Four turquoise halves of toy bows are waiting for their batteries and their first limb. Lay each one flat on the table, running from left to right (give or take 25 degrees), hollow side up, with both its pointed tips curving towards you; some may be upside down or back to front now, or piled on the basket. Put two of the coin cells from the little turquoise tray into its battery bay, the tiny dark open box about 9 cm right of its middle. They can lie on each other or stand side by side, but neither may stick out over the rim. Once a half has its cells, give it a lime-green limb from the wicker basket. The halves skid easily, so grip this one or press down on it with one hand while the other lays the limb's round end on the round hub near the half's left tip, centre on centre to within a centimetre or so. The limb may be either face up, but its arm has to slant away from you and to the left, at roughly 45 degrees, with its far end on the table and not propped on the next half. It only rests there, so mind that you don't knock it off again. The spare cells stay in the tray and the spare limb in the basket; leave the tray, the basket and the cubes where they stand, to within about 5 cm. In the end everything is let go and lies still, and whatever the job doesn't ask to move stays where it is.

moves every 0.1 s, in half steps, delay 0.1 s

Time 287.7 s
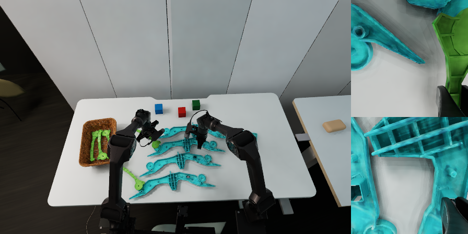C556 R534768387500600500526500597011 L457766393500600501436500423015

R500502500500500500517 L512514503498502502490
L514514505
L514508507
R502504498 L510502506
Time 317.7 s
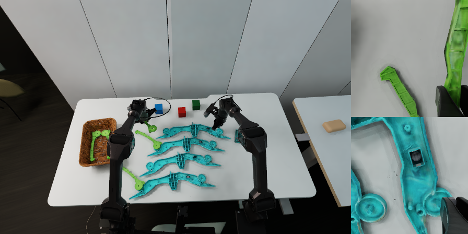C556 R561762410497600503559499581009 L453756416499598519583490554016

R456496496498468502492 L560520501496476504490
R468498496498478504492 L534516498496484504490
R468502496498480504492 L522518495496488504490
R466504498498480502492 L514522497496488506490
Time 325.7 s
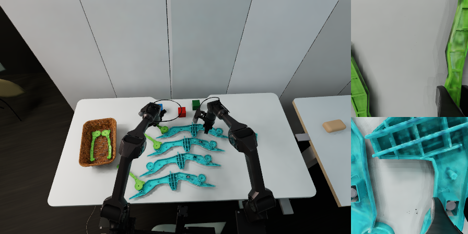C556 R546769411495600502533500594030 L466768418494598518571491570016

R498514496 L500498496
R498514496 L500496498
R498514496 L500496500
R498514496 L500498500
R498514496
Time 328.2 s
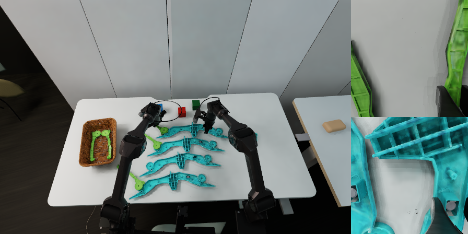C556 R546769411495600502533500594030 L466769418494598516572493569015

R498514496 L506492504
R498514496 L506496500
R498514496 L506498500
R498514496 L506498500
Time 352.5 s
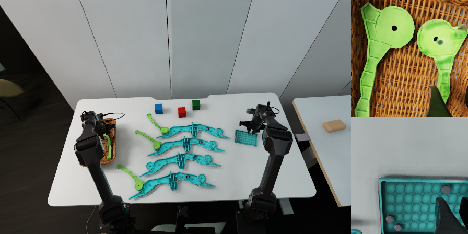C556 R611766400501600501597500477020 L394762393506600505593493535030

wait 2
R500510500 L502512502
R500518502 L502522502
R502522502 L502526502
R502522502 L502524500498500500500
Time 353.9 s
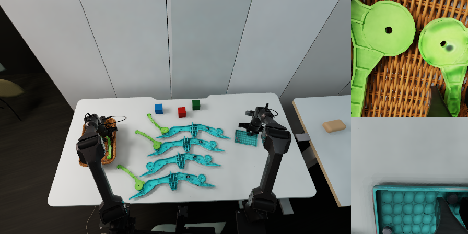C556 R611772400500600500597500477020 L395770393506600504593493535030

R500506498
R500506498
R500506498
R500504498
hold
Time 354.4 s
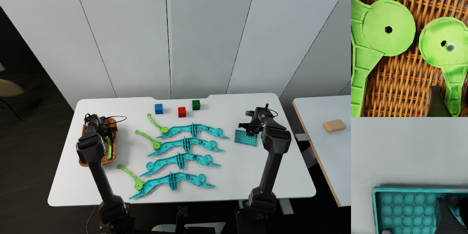C556 R611772400500600500597500477020 L395770393506600504593493535030

hold
hold
R500500500498500502479 L500500502500500500469
R500500500498500502479 L500500502500502500469
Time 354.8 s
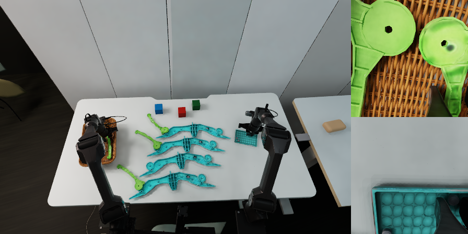C556 R611772400500600500597500477014 L395770393506600504593493535024

R500498500500500500492 L500500502500500500483
R500498502500500500492 L500500502500500500487
R500498502500500500492 L500500502500500500487
L500500502500500500487
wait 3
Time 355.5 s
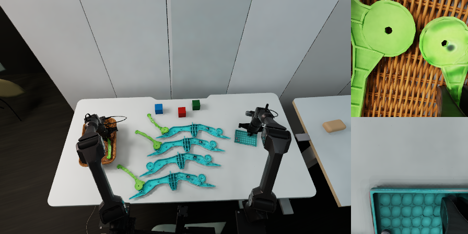C556 R611772400500600500597500476009 L395770393506600504593494535014

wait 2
R498478500 L500480496
R498458500 L500458492
R472450497500488500492 L502432490
R446446497502474500492 L500408490
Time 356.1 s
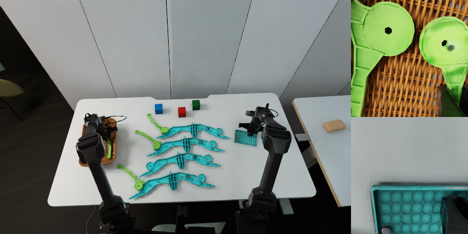C556 R611771399499600499597500476009 L395768393506600504594493535014

R444458497502474500492 L500420490
R436476491500470500492 L507424488500508502490
R439488485500470500492 L515426483500516502490
R435492483500468500492 L527442481500530502490
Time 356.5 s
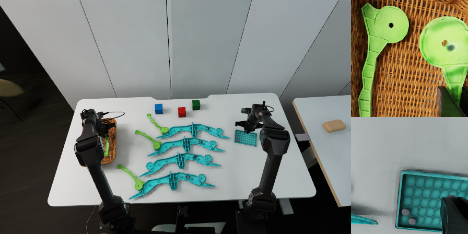C556 R603765400499600500599501488009 L395757392505600504594494533014

R433492487500468500492 L537458482500542502490
R432492491502468498492 L543478480498548502490
R434492493502466498492 L547486476496550504490
R436490491502466498492 L545488476496550504490
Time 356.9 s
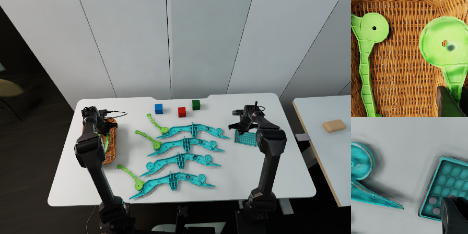C556 R592765398499600498600501504009 L401750390505600503599494512014

R438490489504466498492 L543486476498550504490
R441490487504466498492 L541486476498550502490
R441492485504466498492 L539486476498550502490
R441492485504466498492 L539486476498550502490
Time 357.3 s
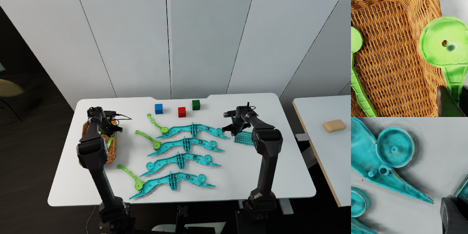C556 R582765396499600498598502521009 L408749387505600501599496485014

R441492483504466498492 L539486474498550502490
R443492481504466498492 L539488472498550502490
R443490479502466498492 L537488470498550502490
R445490479502466498492 L537488470498550502490
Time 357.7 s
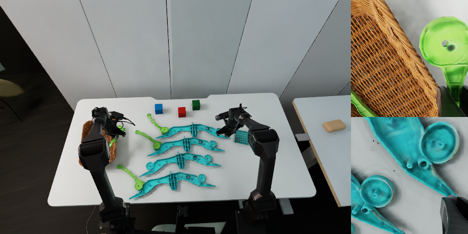C556 R574764394499600498594502535009 L413748384504600499592496462014

R445490477504466500492 L535488472498550502490
R445492473504466500492 L535490472500550502490
R445492473504466498492 L534490470500550502490
R445492473504466498492 L534490468500550502490
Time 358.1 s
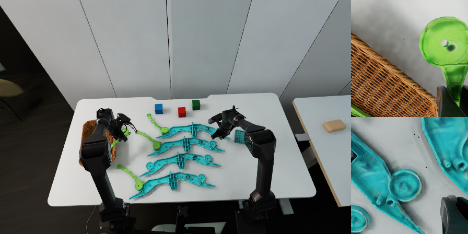C556 R564764390499600498586502552009 L420747379503600497576495435014

R447492473504466498492 L534490470498550502490
R449492472504466500492 L533494472500550502490
R451492470504466500492 L531498471500548502490
R452492468504466500492 L531502473500548502490
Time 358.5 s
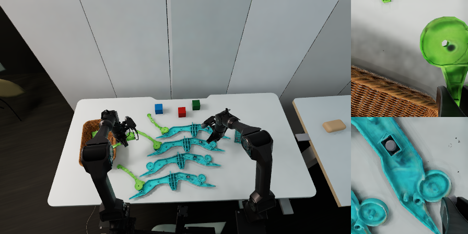C556 R555764386499600498576502565009 L426746375502600494556494417014

R452492468504466500492 L531506475500550500490
R452492466504466500492 L533510478500550500490
R454492466504466500492 L533514478500550500490
R456492464504466500492 L533514478502550500490
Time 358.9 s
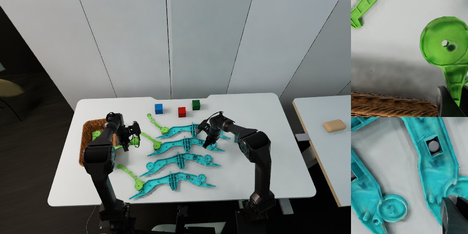C556 R547763380499600498564502577009 L431747371501600493531493405014

R456492464504466498492 L531516477502550500490
R458492462504466498492 L531516475502550500490
R458492462504464500492 L531516475500550502490
R460492460504464500492 L529514473500550502490
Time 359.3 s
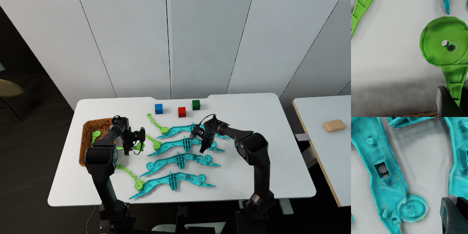C556 R540763375500600498550502586009 L436750367499600493505493400014

R460492462504466500492 L527514473500550500490
R460494462504468500492 L527514471500550500490
R462496462504468500492 L527514471500548500490
R464498464504470500492 L525514471500548500490
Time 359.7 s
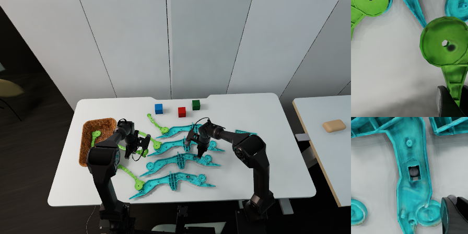C556 R534763369500600498535502594009 L441753364498600493477492403014

R465500468504472500492 L523514471500550500490
R473504477504480500492 L521520473500544500490
R483508483504484500492 L517524477500536500490
R491510488502490500492 L513524483500528500490
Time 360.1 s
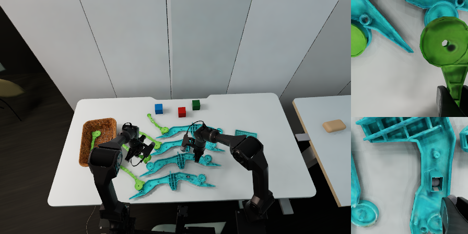C556 R528763365499600499524501597009 L445756360496600493454492412014

R494510490502492500492 L507520486500518500490
R496512490502492500492 L502520490500510500490
R496516490500494498492 L500522490
R496516490500494498492 L498524492
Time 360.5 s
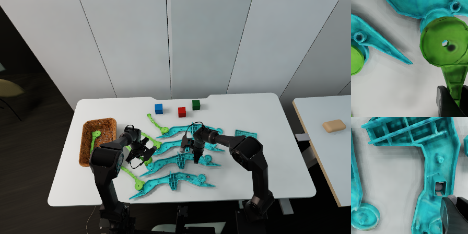C556 R527763364499600500522501598009 L447759359496600495446494416014

R496516492 L498524492
R496514494 L498524492
R496512494 L498520492
R498510494 L498514490
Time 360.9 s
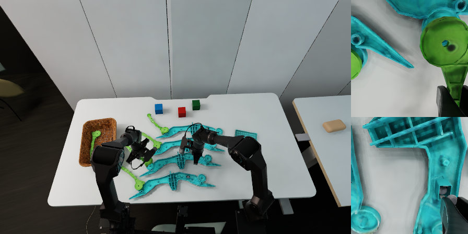C556 R526765363499600499521501598009 L447762359496600495445494416014

R500508494 L496510490
R500506494 L496508490
R502506494 L496506490
R502506494 L496506490
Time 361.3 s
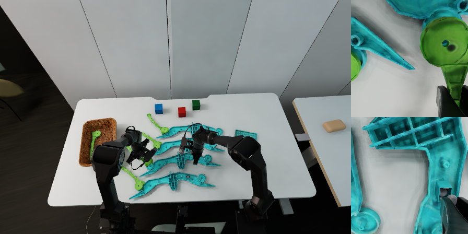C556 R526766363499600499521501598009 L447762359496600495445494417014

R502506494 L496506490
R500504496 L498506492
L498504496
hold
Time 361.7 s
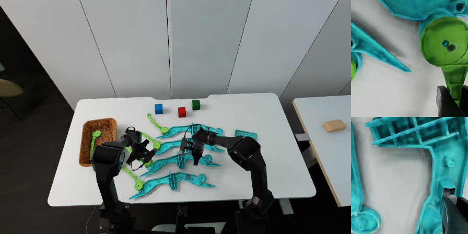C556 R526766363499600500519500598009 L447763358496600494445493417014

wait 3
R500500498
R500502498
R500506498
R500506500
R500508500
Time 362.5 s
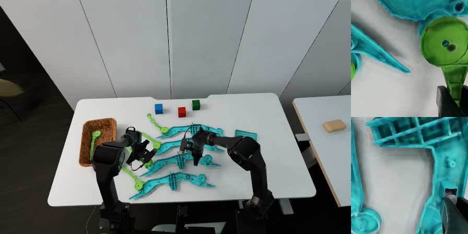C556 R526767362500600500519500598009 L447763358496600494445493417014

R498506502
R498506502
R498504502
hold
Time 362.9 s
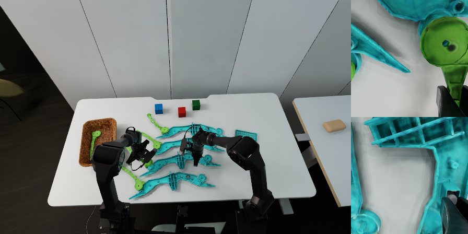C556 R526768362500600499519501598009 L447763358496600494445493417014

hold
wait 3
R498500502500500500523 L500506498
R498500502500500500523 L500512496
R498498502500500500517 L500518494498500498490
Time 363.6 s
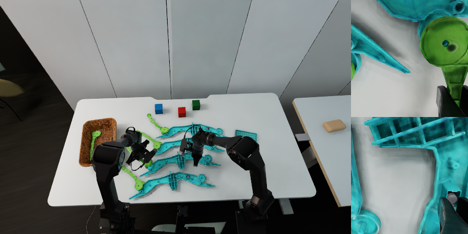C556 R526768362500600499519501598021 L447764358496600494445493417014

L500518494
R492498504 L500518494
R488498503 L500518494
R488498501 L502512496
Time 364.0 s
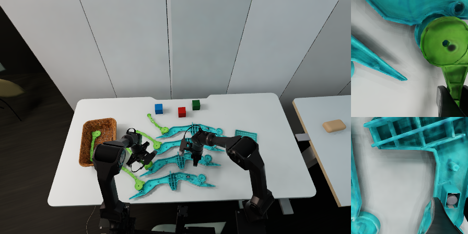C556 R525768363500600500519501598030 L446767356496600493444492418014

R492504500 L502506498
R496508498
R498512498
R500516498
